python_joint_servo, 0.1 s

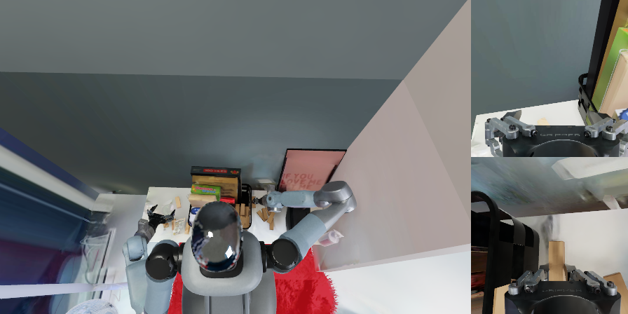R joints -152 -38 71 107 134 0 20, 383 -172 21, 26 32 -91, -3 -94 -34, 24. L joints 108 -79 -73 -136 -17 33 41, 300 334 225, 79 -21 -57, -26 -97 -1, 104. Camera -89 -50 1445, 50 0 -87, -2 -100 -1
right.servo_j([-2.658, -0.664, 1.242, 1.869, 2.333, 0.008, 0.353])
right.gripper.move(0.024)
left.servo_j([1.893, -1.371, -1.270, -2.366, -0.289, 0.575, 0.712])
left.gripper.move(0.104)

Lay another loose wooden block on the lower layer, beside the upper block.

right.servo_j([-2.652, -0.661, 1.243, 1.873, 2.335, 0.004, 0.354])
right.gripper.move(0.016)
